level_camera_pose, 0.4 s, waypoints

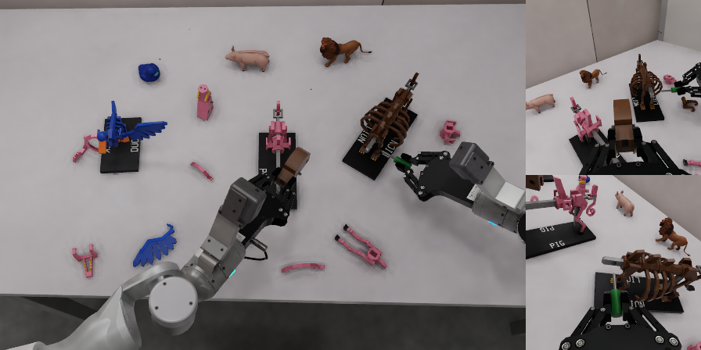R 241 754 360, -70 37 61, 55 -25 79, 11. L 26 690 301, 56 22 80, 82 1 -58, 21. Camera 848, -1 91 41, 100 1 0
R560689340430537561555475579011 L507673325556522580582501442021

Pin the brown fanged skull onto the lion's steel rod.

R560688340430537561555475579000 L531686328557520580582501442000
